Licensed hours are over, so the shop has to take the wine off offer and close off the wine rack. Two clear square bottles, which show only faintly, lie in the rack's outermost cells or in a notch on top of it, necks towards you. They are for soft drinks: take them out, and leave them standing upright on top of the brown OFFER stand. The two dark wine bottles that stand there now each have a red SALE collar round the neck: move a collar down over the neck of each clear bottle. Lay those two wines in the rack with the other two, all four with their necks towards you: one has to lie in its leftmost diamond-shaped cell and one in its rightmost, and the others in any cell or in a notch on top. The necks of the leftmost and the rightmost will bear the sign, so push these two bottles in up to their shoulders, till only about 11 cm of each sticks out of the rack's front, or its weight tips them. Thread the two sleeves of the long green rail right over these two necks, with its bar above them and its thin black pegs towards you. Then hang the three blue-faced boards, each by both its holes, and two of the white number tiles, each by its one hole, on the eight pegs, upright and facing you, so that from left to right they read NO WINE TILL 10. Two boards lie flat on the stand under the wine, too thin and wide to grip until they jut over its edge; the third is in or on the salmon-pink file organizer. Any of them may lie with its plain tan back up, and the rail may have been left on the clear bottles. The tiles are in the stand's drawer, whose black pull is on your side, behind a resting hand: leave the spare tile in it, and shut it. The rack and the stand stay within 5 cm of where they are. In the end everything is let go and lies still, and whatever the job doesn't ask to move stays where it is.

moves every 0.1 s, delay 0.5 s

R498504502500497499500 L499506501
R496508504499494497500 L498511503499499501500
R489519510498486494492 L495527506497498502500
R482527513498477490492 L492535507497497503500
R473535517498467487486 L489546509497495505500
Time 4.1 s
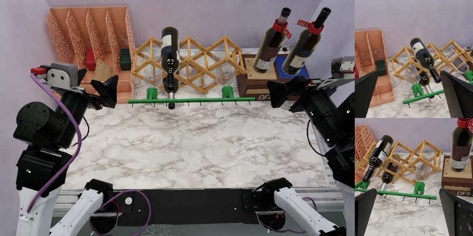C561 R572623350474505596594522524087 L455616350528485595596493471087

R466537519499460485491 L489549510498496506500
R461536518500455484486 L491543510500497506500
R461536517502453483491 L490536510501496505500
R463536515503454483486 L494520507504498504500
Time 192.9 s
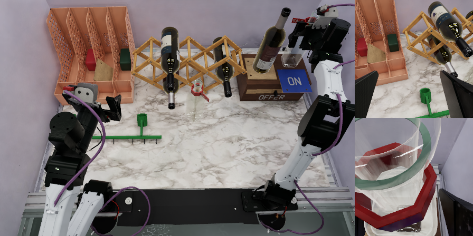C561 R626669442498525597600500502086 L449648357519500598598500481086

R500504498
R499504498
R499498489498500499500
R498492480499500498500
R498489467
R498479456
R496470449504499496500
R494467448506498495500
R485477454511495494500
R478486462515492493500
R463499465521489490500
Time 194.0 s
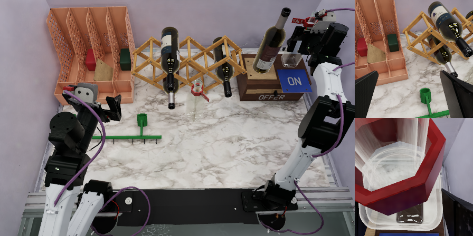C561 R626672434499530595600502501086 L449648357519500598598500481086

R452504466526487488500
R443501471527491488500
R438491479528494490500
R442478493525502495500
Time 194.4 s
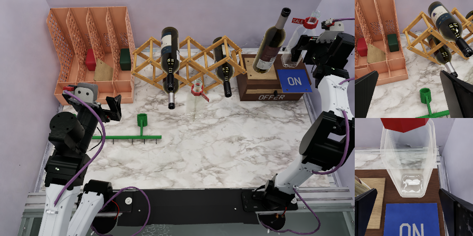C561 R623671420498527596600502502086 L449648357519500598598500481086

R453476500520510500500
R470476503514515504500
R483480503510516506500
R497483500508514506500
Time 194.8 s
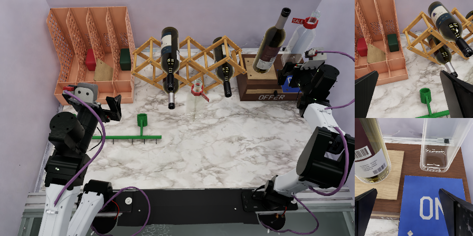C561 R607685409489517598599498512086 L449648357519500598598500481086

R503485499507511504500
R504487498506508503500
R502487498505505502500
R500488498504503501500
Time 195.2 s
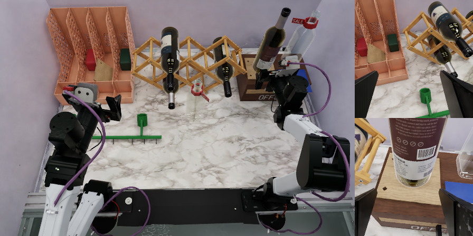C561 R591684409492507599600497508086 L449648357519500598598500481086

R499489498504502500500
R498489498504501500500
R498489498504501500500
R498489498504500500500
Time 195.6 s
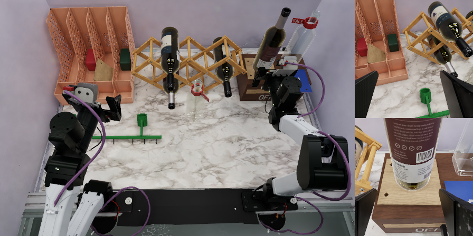C561 R592683410501504600600499499086 L449648357519500598598500481086

R497489498504500500500
R497489498504500500500
R497489498504500500500
R497489498504500500500
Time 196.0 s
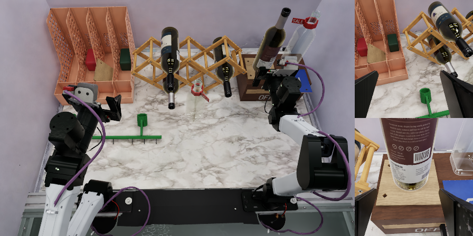C561 R593683410502504600600500498086 L449648357519500598598500481086

R497489498504500500500
R498489498504500500500
R499490498503500500500
R500492499
R500496499
R500497500
R500497500
R500497500
R500497500
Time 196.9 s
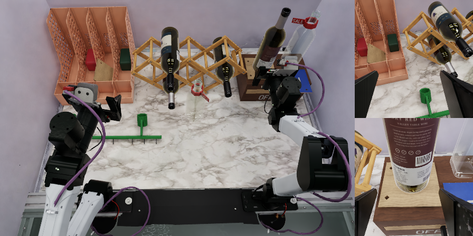C561 R592681409502502600600500498086 L449648357519500598598500481086

R500497500
R500498500
R500497500
R500498500
R500498500
R504493509503501500500
R507487519505502500500
R509488530504502500500
R510491540503502500500
R508495542
R507498540
R507501538500501500500
R508503538499502500500
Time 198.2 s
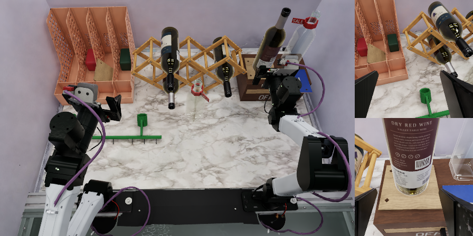C561 R592679412502499600600500498086 L449648357519500598598500481086

R508503534
R508505530
R507506521
R506506515
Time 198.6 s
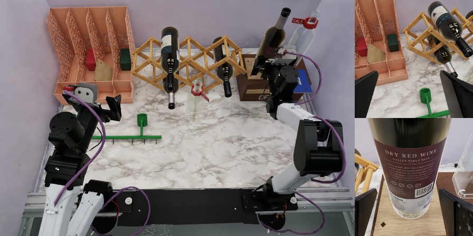C561 R593679424502499600600500498086 L449648357519500598598500481086

R506507510497501500500
R506507508497501500500
R503507503497500500500
R499508499496499500500
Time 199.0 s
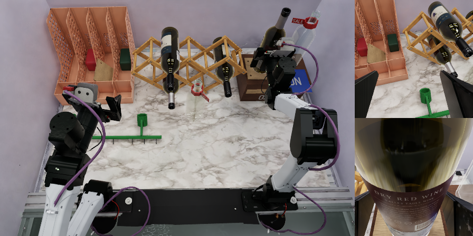C561 R593678431503497600600500497086 L449648357519500598598500481086

R499508499496499500460
R500508499496500500460
R502507499496500500460
R501507499496499500460
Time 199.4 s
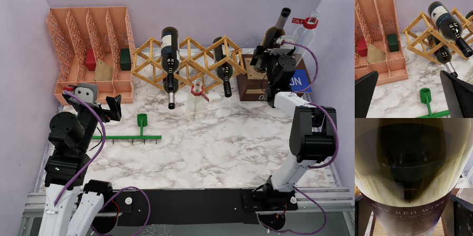C561 R593678432503497600600500497086 L449648357519500598598500481086

R501507499497499500460
R501507499497499500460
R501507499496499500490
R501507499496499500490
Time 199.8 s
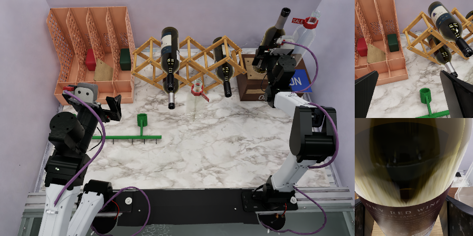C561 R594678432504497600600500496074 L449648357519500598598500481086

R501507499496499500490
R501507499497499500490
R501507499497499500490
R501507499497499500490
R500507499497499500490
R500507499497499500490
R499507499497499500490
R499507499497499500490
R499507499497499500490
R500507499497499500490
R500507499497499500490
R500507499497499500490
R499507499497499500490
R498507499497499500490
R499507499497499500490
R499507499497499500490
R499507499497499500490
R498507499497499500490
R498507499497499500490
R499507499497499500490
R499507499497499500490
R499507499497499500490
R498507499497499500490
R498465499507498500490 L504499499499504501500
R498423499517497499490 L507497498499508502500
R496420495516497498490 L517492495497518503500
R496417492515498497490 L526488492495527505500
R487406474516495492490 L537484488494537507500
R477394459517491486490 L545486485493544509500
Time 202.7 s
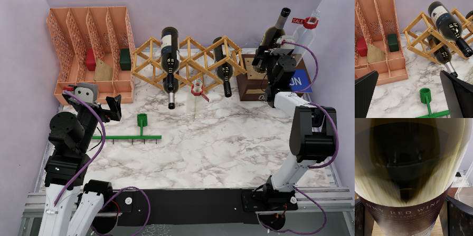C561 R594678432504497600600500496074 L449648357519500598598500481086

R468384446518487482490 L550489480492548509500
R460383439519483479490 L551490476492550509500
R452397438516480480490 L549490473492550508500
R450414441511478482490 L546490471492549508500
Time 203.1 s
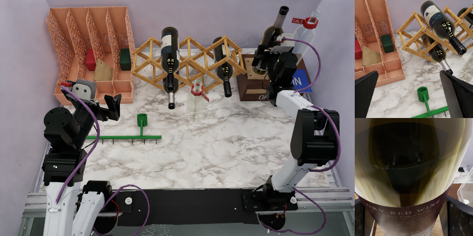C561 R592678429501507600600500499074 L452644357533503594594502467086

R447428446507476485490 L542491471492546507500
R445432449505475489490 L540493470492544506500
R441433449505473493490 L534498470492538504500
R438432448504471497490 L527500469492531503500
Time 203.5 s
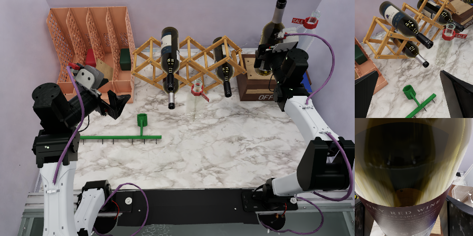C561 R582657411486506599598486515074 L464639356568513572572505431086

R436434448504469501490 L518500470494522501500
R434436448503468504490 L512500473495516500500
R433443449503468507490 L508501477495510498500
R431449452503467509490 L506500481496507498500
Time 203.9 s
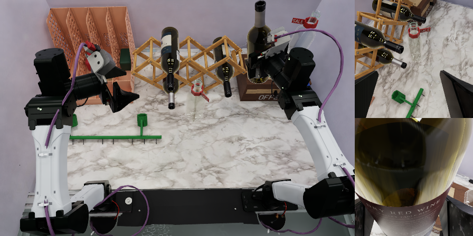C561 R565650394463520591589480541074 L474635355589523540540505409086

R429460458503467512490 L506499484496506497500
R429467463503468514490 L505498486497506497500
R429475468507469518490 L505497487497505497500
R429478471510470521490 L505497488497505497500
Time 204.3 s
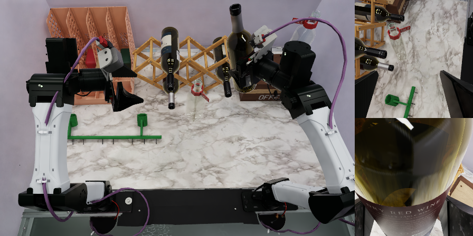C561 R545641377437529572572487568074 L478635351592528526526504404086

R429487478515471526490 L505496488497505496500
R430490483519472530490 L505496488497505496500
R435484490523475533490 L505496489497505496500
R439477494525478535490 L505496489497505497500
